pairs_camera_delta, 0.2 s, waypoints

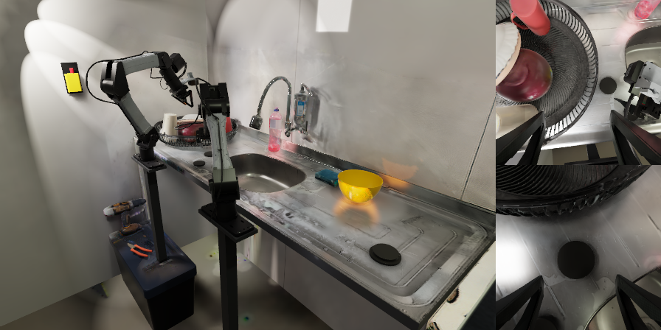R -176 -98 1473, -7 56 82, 99 -6 13, 82. L -289 -298 1491, 43 68 59, 55 32 -77, 72. Camera 664, 0 -92 -39

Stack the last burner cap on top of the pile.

R: position x=-1 y=-1 z=+11 rotation rx=+1.5 ry=-1.9 rz=-0.8 grip=+1 | L: position x=+0 y=+0 z=+0 rotation rx=+0.0 ry=+0.1 rz=-0.1 grip=+1
